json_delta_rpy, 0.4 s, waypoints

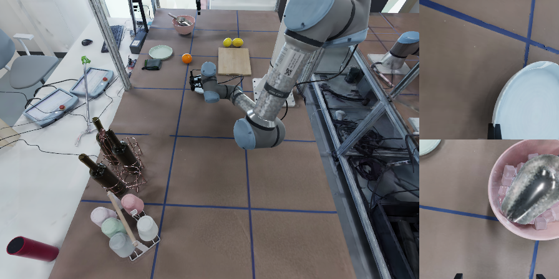R 540 -701 191, -2 7 -100, 15 -99 -7, 88. L 448 77 58, 8 -45 -89, 15 -88 45, 3. Camera 387 1126 1004, 2 -58 -81, -100 -4 0

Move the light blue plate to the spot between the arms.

{"left": {"position": {"x": -1.2, "y": -3.3, "z": -2.1}, "rotation": {"roll": 0.0, "pitch": 0.1, "yaw": 0.1}, "grip": 0.00}}
